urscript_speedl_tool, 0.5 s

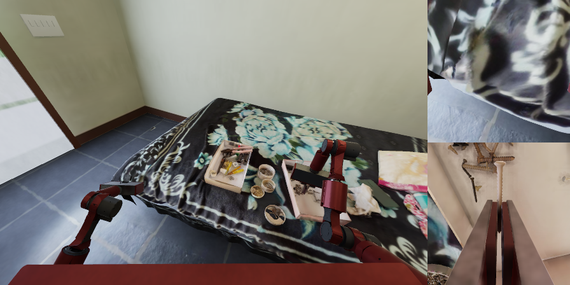R 464 651 442, 4 100 -4, 88 -5 -48, 2. L -421 649 486, -2 67 74, 100 3 -1, 92. Base. Camera 720, 0 61 79, 100 0 0

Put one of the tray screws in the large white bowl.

speedl(in_tool([0.001, 0.001, -0.027, 0.00, 0.01, 0.00]), a=5) # right
rq_move(255) # right
speedl(in_tool([0.000, 0.000, 0.000, 0.00, 0.00, 0.00]), a=5) # left
rq_move(1) # left
set_base([0.000, 0.000, 0.000])
